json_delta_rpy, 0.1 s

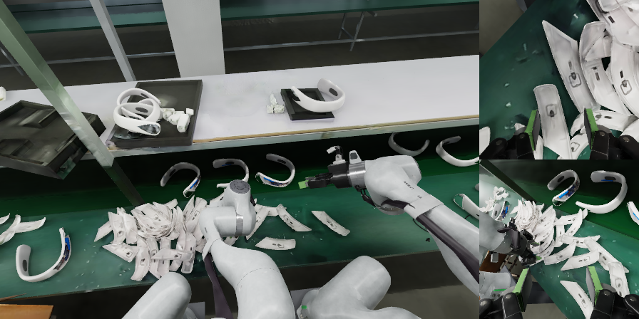R 378 -255 357, 32 77 -55, 57 -62 -54, 68. L 319 68 116, -3 21 -98, 67 73 14, 58. Camera -81 21 1073, 64 -4 -76, -10 -99 -3

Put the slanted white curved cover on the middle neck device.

{"right": {"position": {"x": 0.4, "y": 1.0, "z": -0.6}, "rotation": {"roll": 0.5, "pitch": -0.1, "yaw": 0.5}}, "left": {"position": {"x": 0.2, "y": -3.2, "z": -5.5}, "rotation": {"roll": -0.7, "pitch": -0.4, "yaw": 1.4}}}
